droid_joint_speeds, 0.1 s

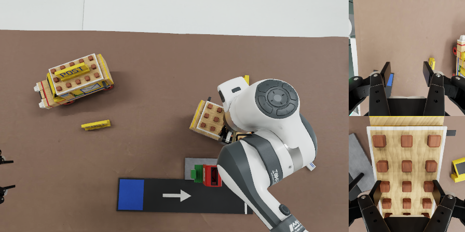R joints -3 7 27 -110 -4 117 -41, 536 -167 180, 0 0 -100, 93 -37 0, 78. L joints 7 -32 -8 -132 -5 101 -95, 391 410 292, 0 -1 -100, 99 17 0, 57. Camera 450 10 878, 15 -2 -99, 0 -100 2

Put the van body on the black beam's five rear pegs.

[-0.01, 0.02, -0.01, -0.02, -0.01, 0.03, -0.01, 0.56, 0.00, 0.00, 0.00, 0.00, 0.00, 0.00, 0.00, 0.34]
